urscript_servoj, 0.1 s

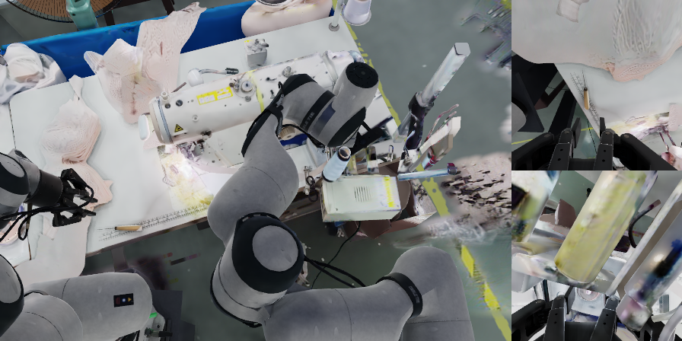R joints -86 -73 101 -133 86 110 107, 479 -196 51, 2 1 -100, -57 82 0, 46. L joints 10 -20 30 -167 -16 131 -42, 252 399 130, 1 -46 -89, 100 2 0, 31. Camera -45 12 1139, 37 -1 -93, 3 -100 2
servoj([-1.5026, -1.2655, 1.7580, -2.3251, 1.5005, 1.9266, 1.8695]) # right
rq_move(125) # right
servoj([0.1727, -0.3563, 0.5273, -2.9103, -0.2747, 2.2903, -0.7411]) # left
rq_move(168) # left

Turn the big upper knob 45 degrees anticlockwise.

servoj([-1.4988, -1.2594, 1.7467, -2.3274, 1.4879, 1.9218, 1.8724]) # right
rq_move(124) # right
